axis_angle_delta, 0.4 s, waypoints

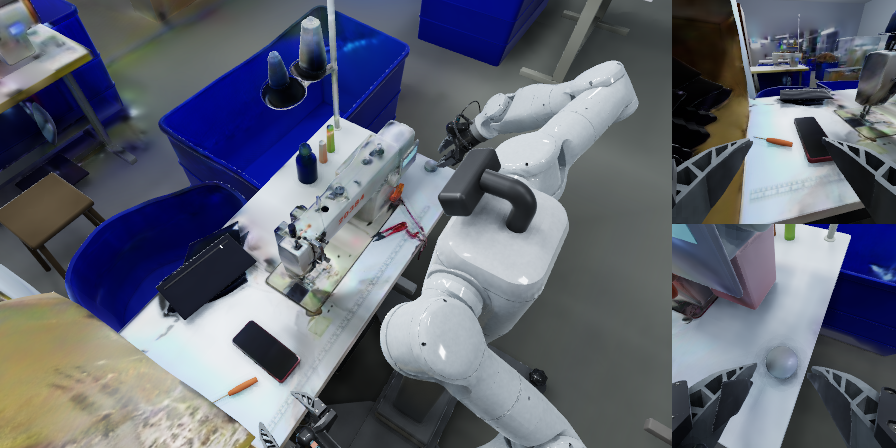R 274 -532 52, 54 21 -81, 37 -93 1, 61. L 191 381 140, 94 -17 -29, -18 -98 0, 78. Camera -29 470 1091, 34 -47 -82, -82 -57 -1

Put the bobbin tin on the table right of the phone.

right position: 1.9 1.0 -3.6; rotation: 0.39 -0.38 0.84 0.2; gripper: 6.2
left position: 0.0 0.0 0.0; rotation: 0.08 -0.49 0.87 0.1; gripper: 7.9
